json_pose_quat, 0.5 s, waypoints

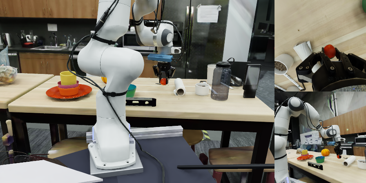R 426 -353 67, 1 -1 -100, 67 74 0, 40. Camera -806 75 443, 93 -20 -32, -21 -98 0
{"arm": {"position": [0.426, -0.353, 0.067], "rotation": [0.006, 0.362, 0.932, -0.003], "gripper": 0.040}}

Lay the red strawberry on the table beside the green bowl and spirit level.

{"arm": {"position": [0.413, -0.341, 0.090], "rotation": [0.000, 0.387, 0.922, 0.002], "gripper": 0.000}}
